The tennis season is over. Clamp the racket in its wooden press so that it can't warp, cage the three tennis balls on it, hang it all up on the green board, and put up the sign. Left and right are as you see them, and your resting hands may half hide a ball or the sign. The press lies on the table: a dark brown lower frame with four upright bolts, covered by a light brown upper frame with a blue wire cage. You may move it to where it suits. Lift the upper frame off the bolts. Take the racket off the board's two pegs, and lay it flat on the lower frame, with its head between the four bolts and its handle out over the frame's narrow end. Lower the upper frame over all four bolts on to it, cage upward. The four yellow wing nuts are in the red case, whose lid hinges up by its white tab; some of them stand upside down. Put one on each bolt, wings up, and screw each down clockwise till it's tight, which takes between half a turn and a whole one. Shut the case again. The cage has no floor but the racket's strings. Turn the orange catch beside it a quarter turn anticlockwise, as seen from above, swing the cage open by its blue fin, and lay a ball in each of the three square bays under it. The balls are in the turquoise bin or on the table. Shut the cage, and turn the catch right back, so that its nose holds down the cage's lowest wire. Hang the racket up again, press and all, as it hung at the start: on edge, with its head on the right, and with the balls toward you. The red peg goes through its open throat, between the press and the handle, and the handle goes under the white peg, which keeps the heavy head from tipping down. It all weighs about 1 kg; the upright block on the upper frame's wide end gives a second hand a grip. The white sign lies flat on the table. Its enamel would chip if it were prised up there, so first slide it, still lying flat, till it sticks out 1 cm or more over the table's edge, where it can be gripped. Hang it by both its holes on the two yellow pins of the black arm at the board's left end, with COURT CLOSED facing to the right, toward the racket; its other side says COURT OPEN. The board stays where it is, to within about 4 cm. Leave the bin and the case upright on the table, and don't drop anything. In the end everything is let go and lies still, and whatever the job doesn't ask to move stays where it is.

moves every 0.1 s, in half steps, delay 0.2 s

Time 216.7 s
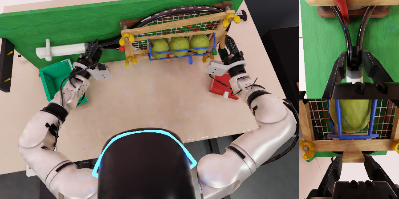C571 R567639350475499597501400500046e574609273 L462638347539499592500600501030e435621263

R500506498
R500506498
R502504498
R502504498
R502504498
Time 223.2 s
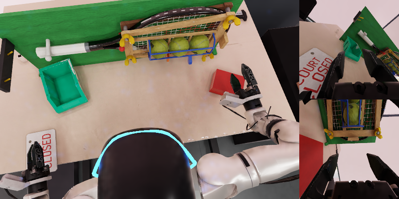C571 R577643324475499597502400499070e582603259 L415648261470499595563425519036e445616193

L486522438498494453500
L490524438498494455500
L492530436498494453500
L498536435500494454500
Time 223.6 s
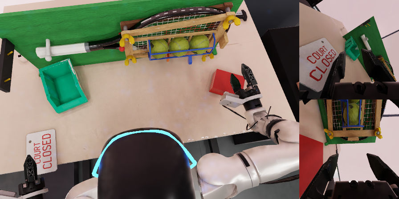C571 R577643324475499597502400499070e582603259 L412652252467505594540410518034e455622189

L500542434500494454500
L508548436500494456500
L510554437500494456500
L511560447499494464500
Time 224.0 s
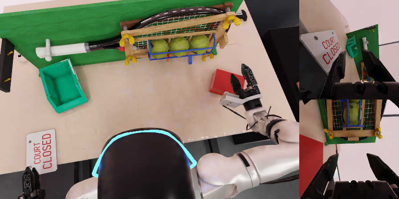C571 R577643324475499597502400499070e582603259 L412658245467510594517403516034e458627189

L512562455498494469500e498528514
L511552463497496479500e504532515
L506542468494496487500
L502536472491498493500
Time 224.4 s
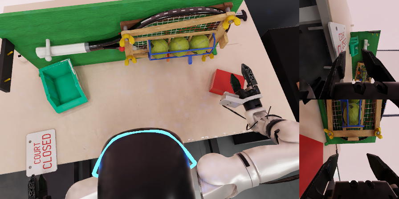C571 R577643324475499597502400499070e582603259 L413667241467512594498401512034e456631192

L503532476493498495500
L505528478492500497500
L504524480492500497500e503510504
L504522480492498497500e505510505
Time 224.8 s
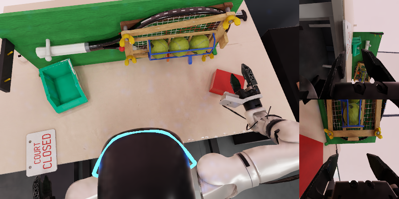C571 R577643324475499597502400499070e582603259 L413673240467513594496401512034e456635195

L503520478492498497500
L503518476492498497500
L503514478492498497500
L504510480492500499500
